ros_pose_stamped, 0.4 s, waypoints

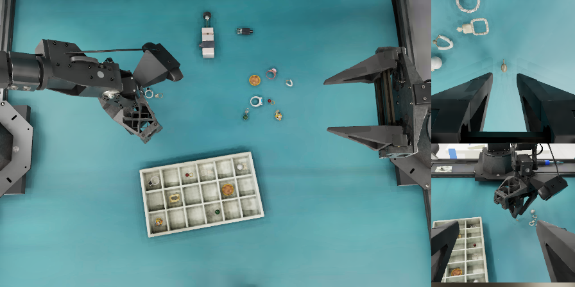R 4 -181 273, 1 100 -9, 100 -1 0, 64. L 59 156 33, -1 1 -100, -74 -67 -1, 20. Camera -152 -8 794, 20 0 -98, -2 -100 0
right_pose: {position: {x: 0.0043, y: -0.1806, z: 0.2733}, orientation: {x: -0.525, y: -0.519, z: -0.479, w: 0.475}}
right_gripper: {position: 0.0638}
left_pose: {position: {x: 0.0589, y: 0.1562, z: 0.0328}, orientation: {x: -0.913, y: 0.407, z: 0.005, w: 0.005}}
left_gripper: {position: 0.0202}

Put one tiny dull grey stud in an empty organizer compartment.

right_pose: {position: {x: 0.0043, y: -0.1806, z: 0.2734}, orientation: {x: -0.524, y: -0.519, z: -0.480, w: 0.475}}
left_pose: {position: {x: 0.0581, y: 0.1579, z: 0.0104}, orientation: {x: -0.913, y: 0.408, z: 0.005, w: 0.005}}
left_gripper: {position: 0.0188}
